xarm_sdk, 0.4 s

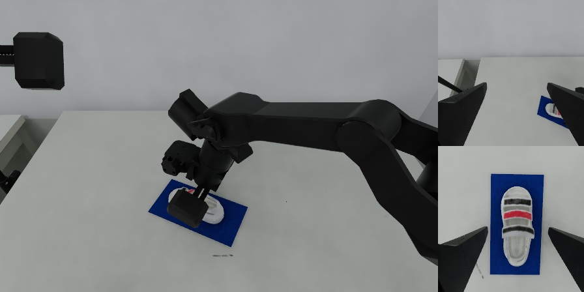R 339 66 53, 12 28 -95, 92 -40 0, 86. L 351 298 329, 77 0 -63, -1 -100 -1, 86. Camera 2 17 523, 72 1 -69, 1 -100 -1
right.set_servo_cartesian([339.3, 66.0, 53.0, -179.8, -17.9, 66.4])
right.set_gripper_position(849)
left.set_servo_cartesian([350.9, 297.8, 329.1, -179.4, -50.7, -1.1])
left.set_gripper_position(848)

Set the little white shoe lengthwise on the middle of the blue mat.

right.set_servo_cartesian([336.3, 59.7, 75.3, -179.7, -17.9, 66.6])
right.set_gripper_position(850)
left.set_servo_cartesian([350.9, 297.6, 329.2, -179.4, -50.8, -1.2])
